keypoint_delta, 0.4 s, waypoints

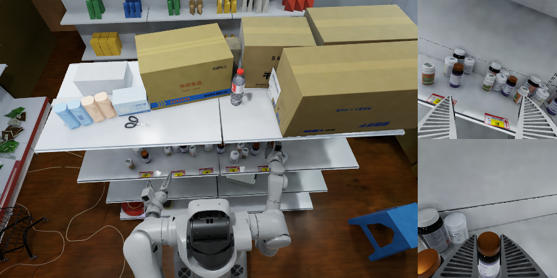R 392 1198 746, 19 50 85, 98 0 -22, 40. L -279 1136 487, -5 37 93, 93 -31 17, 119. Camera 1304, -1 84 55, 100 1 0

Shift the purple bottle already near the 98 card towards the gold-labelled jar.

R500508500485500503513500498
